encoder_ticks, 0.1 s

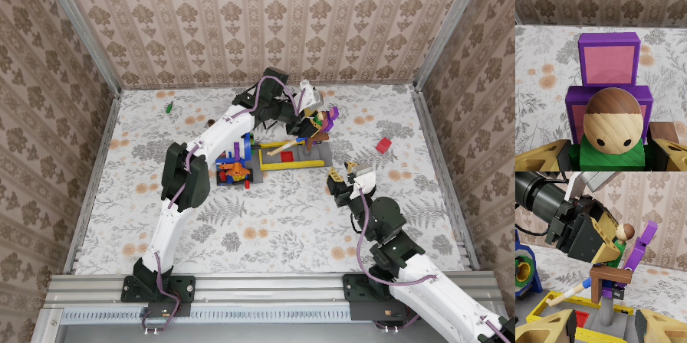R joints 32 29 10 18 12 -1, 255 -190 217, 94 33 -2, 33 -94 2, 36. L joints -36 135 127 -31 41 29, 429 -145 194, 7 -88 -48, -100 -7 0, 46. Camera -158 1 948, 49 3 -87, 0 -100 -3
2413,2374,2164,2251,2186,2041,36,1644,3583,3493,1692,2516,2380,46

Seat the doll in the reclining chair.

2413,2374,2164,2251,2186,2041,36,1644,3591,3503,1679,2511,2384,0
